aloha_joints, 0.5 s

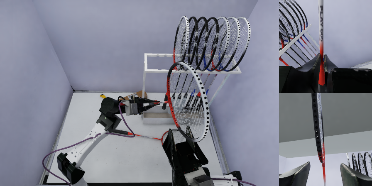R joints 87 63 67 79 22 -70, 101 -136 652, 35 8 93, 26 -96 -2, 55. L joints -39 98 105 24 52 12, 287 -83 542, -7 -94 35, -81 -15 -57, 7. Camera -124 -2 1129, 62 0 -78, 2 -100 2
[-0.685, 1.705, 1.833, 0.417, 0.907, 0.207, 0.07, 1.516, 1.094, 1.169, 1.374, 0.379, -1.221, 0.58]

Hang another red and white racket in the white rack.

[-0.682, 1.702, 1.853, 0.427, 0.879, 0.205, 0.00, 1.516, 1.094, 1.169, 1.374, 0.379, -1.221, 0.58]
